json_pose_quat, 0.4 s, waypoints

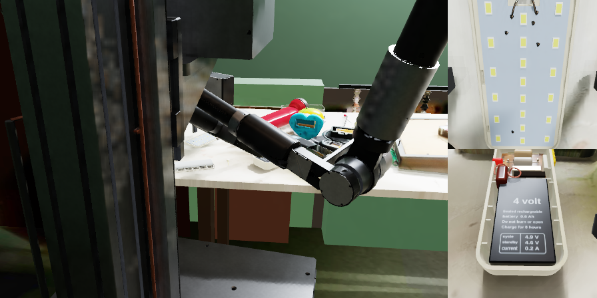R 309 -101 44, 66 -51 -56, -61 -79 0, 82. L 447 77 23, 0 0 -100, -41 -91 0, 77. Camera -631 -250 446, 89 23 -39, 25 -97 0
{"right": {"position": [0.309, -0.101, 0.044], "rotation": [0.151, 0.835, -0.286, 0.445], "gripper": 0.082}, "left": {"position": [0.447, 0.077, 0.023], "rotation": [0.001, -0.978, 0.207, 0.002], "gripper": 0.077}}

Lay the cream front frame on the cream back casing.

{"right": {"position": [0.308, -0.101, 0.039], "rotation": [0.152, 0.835, -0.286, 0.445]}, "left": {"position": [0.447, 0.078, 0.016], "rotation": [-0.001, -0.978, 0.207, -0.002]}}
